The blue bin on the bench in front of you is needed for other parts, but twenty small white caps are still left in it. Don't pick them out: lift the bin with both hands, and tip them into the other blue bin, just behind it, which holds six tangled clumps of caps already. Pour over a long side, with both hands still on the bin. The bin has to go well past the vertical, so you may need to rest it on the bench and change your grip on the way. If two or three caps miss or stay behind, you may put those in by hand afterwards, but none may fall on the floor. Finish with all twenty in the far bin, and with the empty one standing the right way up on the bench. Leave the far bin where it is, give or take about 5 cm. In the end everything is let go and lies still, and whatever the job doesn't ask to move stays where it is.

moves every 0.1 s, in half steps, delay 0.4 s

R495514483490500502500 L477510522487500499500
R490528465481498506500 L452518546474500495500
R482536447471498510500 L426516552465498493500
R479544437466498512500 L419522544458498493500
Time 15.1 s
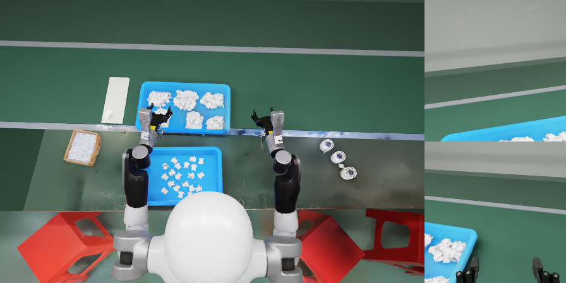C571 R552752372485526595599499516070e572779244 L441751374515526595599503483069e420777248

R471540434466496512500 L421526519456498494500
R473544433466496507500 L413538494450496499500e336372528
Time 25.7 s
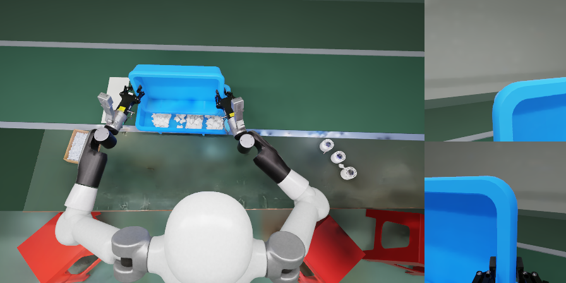C571 R505744390463504593593506537025e589750276 L416741393535509593594494465025e377740254

R499526444457498500490 L501530444455498501490
R498530438457496500490e487514499 L501534435455498501490
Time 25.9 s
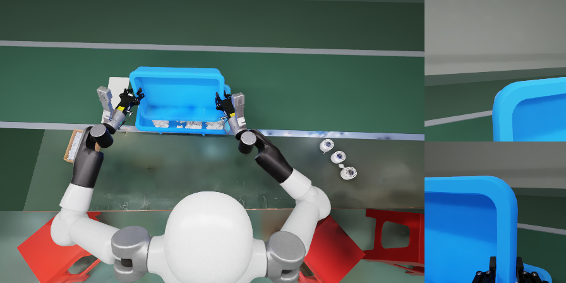C571 R505746387463519591593512535025e590749277 L416743390535524591594489467025e375737254

R498540427458496502490e487518495 L500540426457500500490
R497550419456498503490 L499548418457500500490
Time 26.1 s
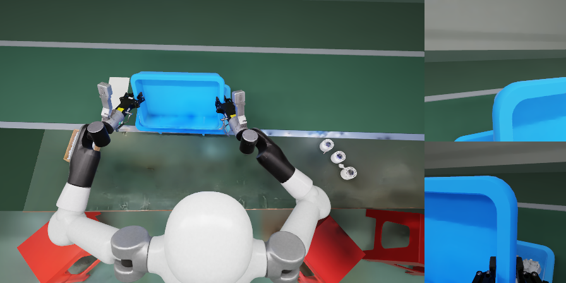C571 R506750381462537585592520532025e590748277 L417748384534542584594483470025e374734254

R497558408455498501490 L499558408455498501490
R497564404454496499490 L499566399455498501490
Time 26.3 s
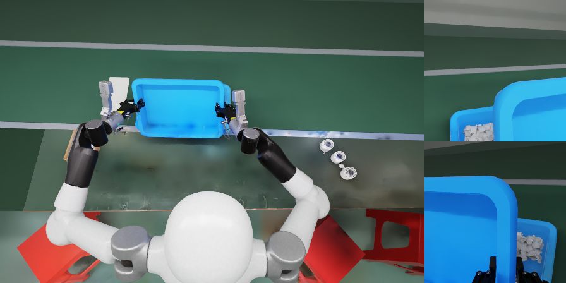C571 R506752376462547579592524530025e589748277 L417751379534553578594480473025e373733254

R499570397457496500490 L500574390457500500490e477454464
R499574392459496500490e538482482 L500578385457500500490e478448462
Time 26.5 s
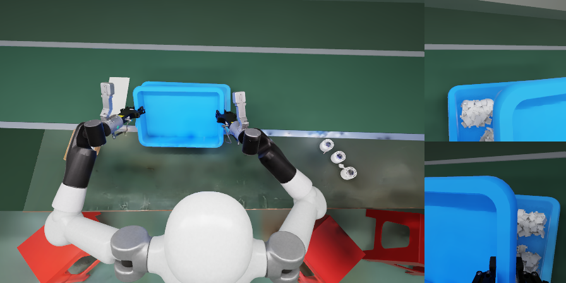C571 R506757369461559571592529526025e588750277 L417755371534565568594476477025e373731254

R498578390459496500490e543476483 L498580384458500502490
R502576395462496498490 L501582387460500501490
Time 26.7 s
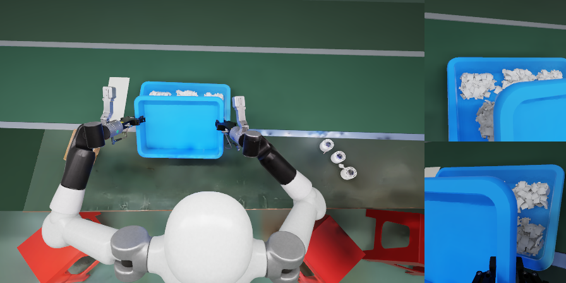C571 R506764357461572557592534520025e589751276 L417763359533577555594472483024e371728251

R500584400465498499490 L501590392461500501490
R498594401463498500490e525496477 L500598394461500501490
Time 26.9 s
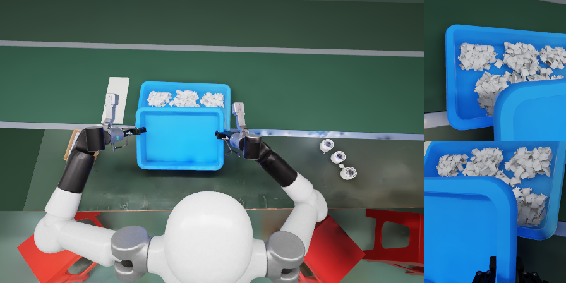C571 R506770348460578548592537516025e591751274 L417769351533583546594470487024e369725249

R499592423470498500490e522490485 L499594418467500498490
R502582447476498499490 L502584441473500498490
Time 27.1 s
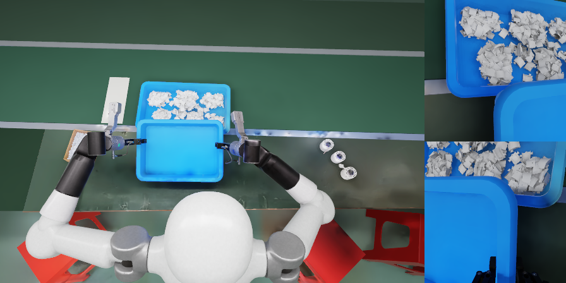C571 R506777338460584536591539512025e594749272 L417776340532589534595469492024e368722245

R501560471482498499490 L503562466482500499490
R502546484487500499490 L502546480488500498490e503506514
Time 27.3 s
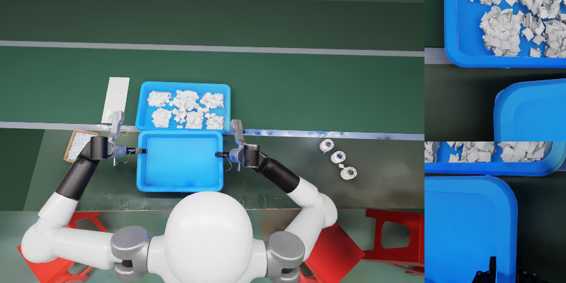C571 R505786328460588525591540507025e596749270 L416785329532592522595468496024e367720243

R500530496e504490505 L501530491e502498510
R499522498e509484505 L500518496
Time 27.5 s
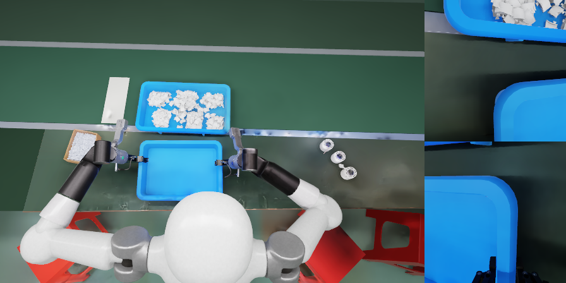C571 R505794321460590516591540504025e598748269 L416794322532594512595468499024e367721243

R502508504500500500521 L502506499500500500521
R502504504500500500521 L504502498499502498521
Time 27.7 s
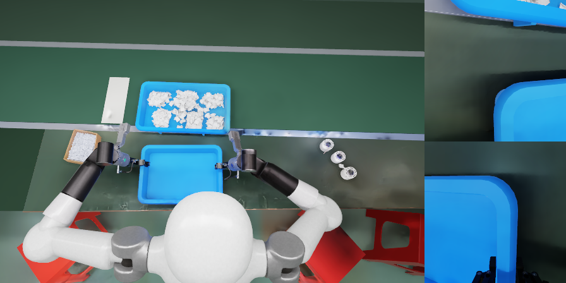C571 R505800318460591511592540502025e598749268 L417800319532594507595468501024e368722244

R503504501500500500519 L504502498499502498519
R503506501500500500505 L499504498498500501506
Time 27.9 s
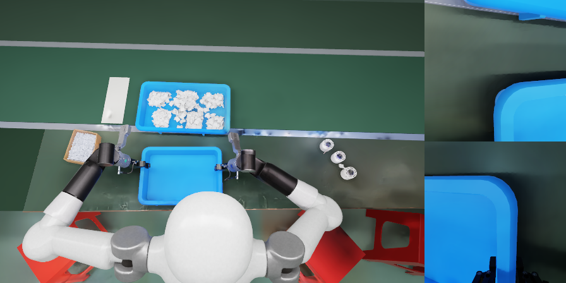C571 R505803317460591509592540501025e598748269 L416803319532594506595468502024e368722244

R503506501 L498504496
R504506498 L499502498
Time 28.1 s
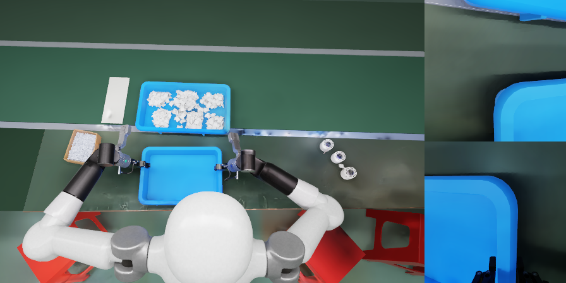C571 R505802318460591510592540501040e599748269 L417803319533594506594467501039e368722245

R504504498 L499502498
R502504499
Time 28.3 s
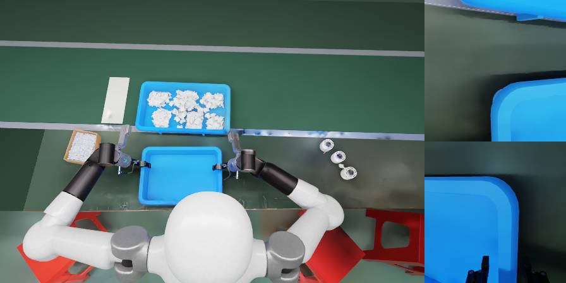C571 R505802318460591510591540501044e599748269 L417803319533594506594467501043e368723245

hold
hold
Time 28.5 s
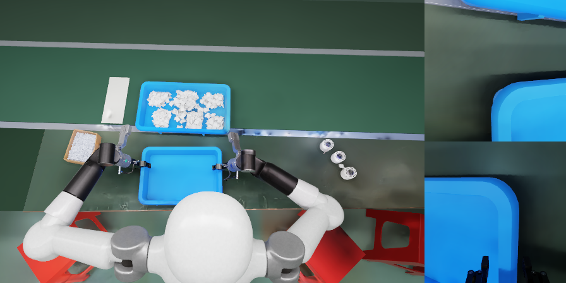C571 R505802318460591510591541501044e599748269 L417803319533594506594467501044e368723245

hold
hold
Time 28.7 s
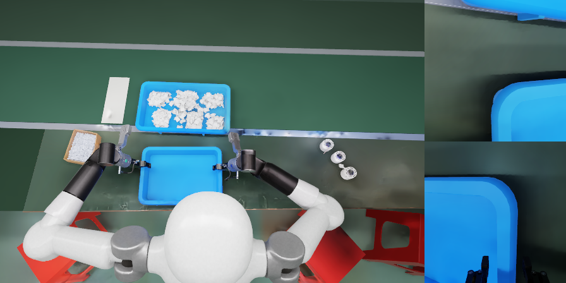C571 R505803318460591510591540501044e599748269 L417803319533594506594467501044e368723245

hold
R514468497511504500518 L488468498508498503518
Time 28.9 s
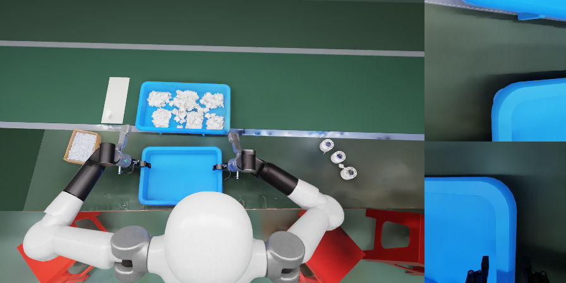C571 R505803318460591510591540501044e599748269 L417803319533594506594467501044e368723245

R528436495520508502518 L475436497514496507518
R543406493529512503519 L462402496519494509519
R550394490534514503510 L458388498522494512510
R531432492522508502506 L470428500516496508506
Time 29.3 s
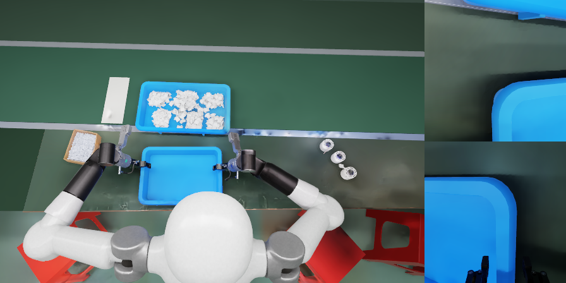C571 R506801318460591512592540501050e601747267 L417801318532594507595468501049e367720243

R511480495506502500500 L487474501506498504500
hold
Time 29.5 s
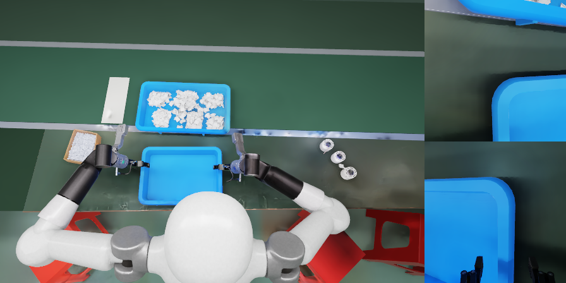C571 R510792317459588523591542501064e606743263 L413793318529595513595470501063e366714238

hold
hold
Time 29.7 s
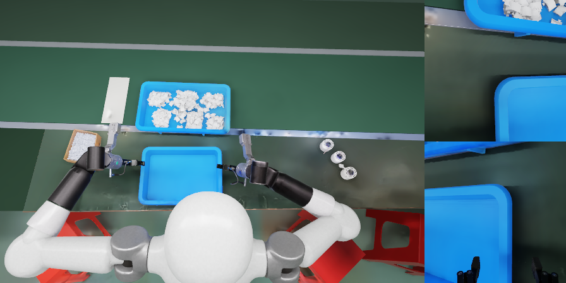C571 R513785317460586531591542501068e609740260 L410785318526595519596473501067e365709235

hold
hold
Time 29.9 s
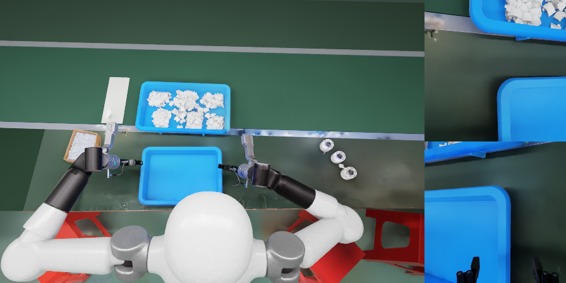C571 R514784316460586533591542502069e611739259 L409784318525595520597474502068e365708233

hold
hold
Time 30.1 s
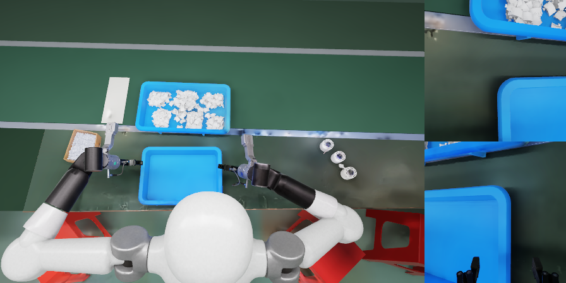C571 R514784316460586532591542502069e610739259 L409784318525595520597474502068e365708233

hold
hold
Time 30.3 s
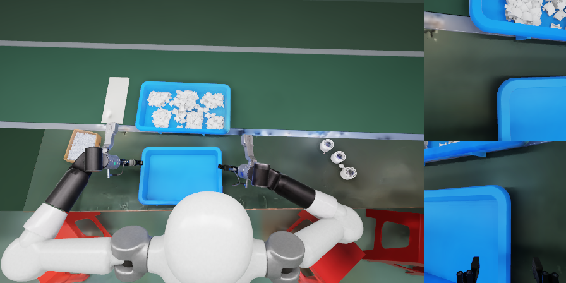C571 R514784316460586532591542502069e610739259 L409784318525595520597474502068e365708233

hold
hold
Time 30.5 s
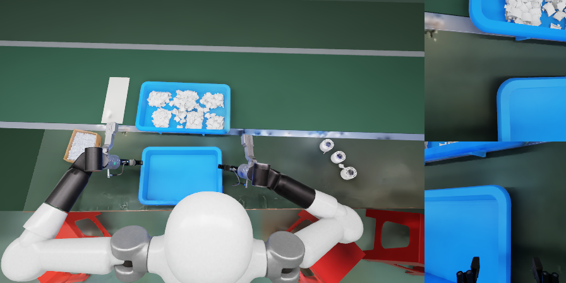C571 R514784316460586532591542502069e610739259 L409784318525595520597474501068e365708233

hold
hold
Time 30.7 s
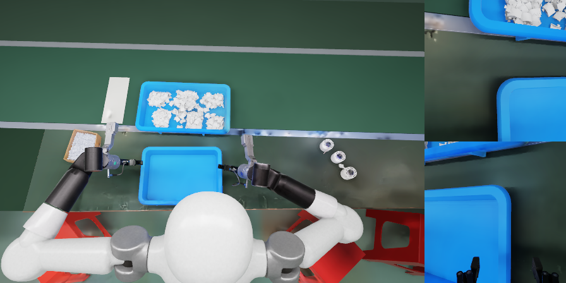C571 R514784316460586532591542502069e610739259 L409784318525595520597474501068e365708233

hold
hold
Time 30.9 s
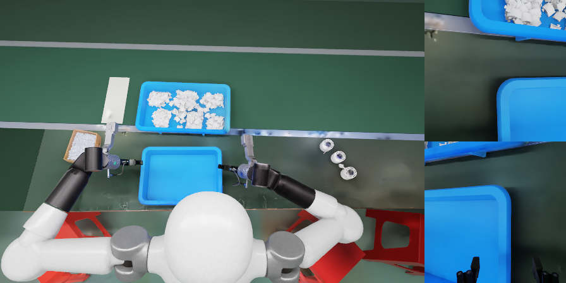C571 R514784316460586532591542502069e610739259 L409783318525595520597474501068e365708233

hold
hold
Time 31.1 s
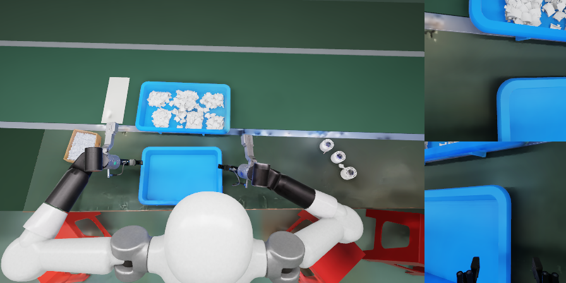C571 R514784316460586532591542502069e610739259 L409783318525595520597474501068e365708233

done
